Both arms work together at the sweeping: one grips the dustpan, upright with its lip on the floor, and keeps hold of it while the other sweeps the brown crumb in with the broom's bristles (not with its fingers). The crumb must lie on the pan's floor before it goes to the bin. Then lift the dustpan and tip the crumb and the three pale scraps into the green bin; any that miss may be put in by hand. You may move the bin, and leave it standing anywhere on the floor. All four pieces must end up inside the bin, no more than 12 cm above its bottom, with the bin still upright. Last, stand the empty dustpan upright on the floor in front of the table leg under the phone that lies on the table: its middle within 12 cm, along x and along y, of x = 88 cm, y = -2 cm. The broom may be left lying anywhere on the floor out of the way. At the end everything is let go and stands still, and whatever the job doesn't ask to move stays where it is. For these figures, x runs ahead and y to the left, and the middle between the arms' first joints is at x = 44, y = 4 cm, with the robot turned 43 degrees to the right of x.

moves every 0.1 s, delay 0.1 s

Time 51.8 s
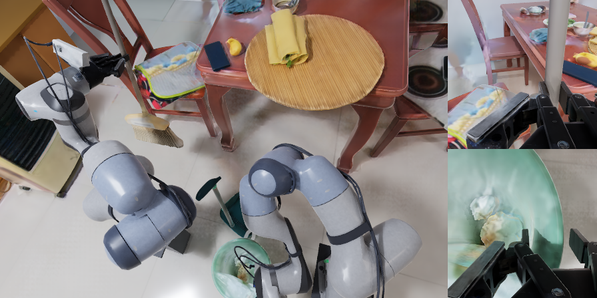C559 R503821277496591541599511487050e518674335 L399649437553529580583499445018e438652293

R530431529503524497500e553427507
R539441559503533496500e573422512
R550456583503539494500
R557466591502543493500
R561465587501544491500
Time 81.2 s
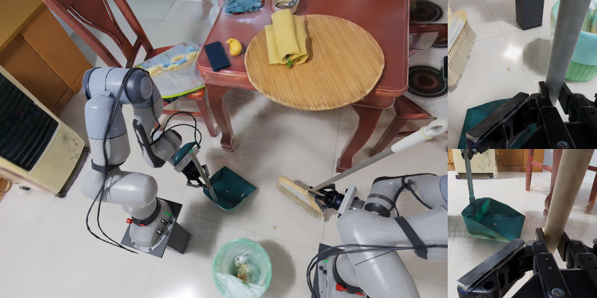C559 R556807364416517552551492585019e643684309 L444798372565551444435499424019e400646400

R486490433498463497490
R486490432498463496490
R486489430498462496490
R486489428497463496490
R489500437497468496490
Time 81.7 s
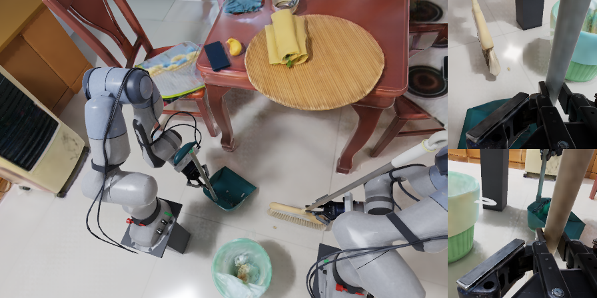C559 R549808342403519514512488599019e637680319 L444798372565551444435499424019e400646400

R493512447497474496490
R498519464497483497490
R502523477497490497490
R504523487497494498490
R505521491497496499490
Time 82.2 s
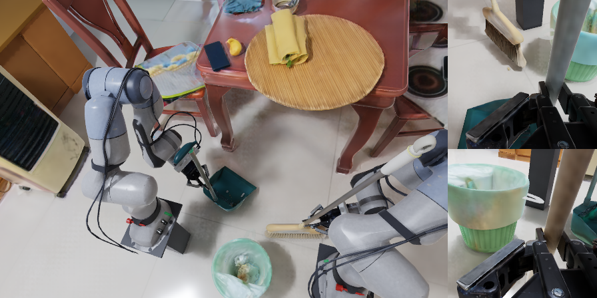C559 R545811329403523491488489599019e631680328 L443798372565551444435499424019e400645400

R504518492498497500490
R504516493498496500490
R503513493498496500490e499512504
R503511493498496499490
R503508492498496499490
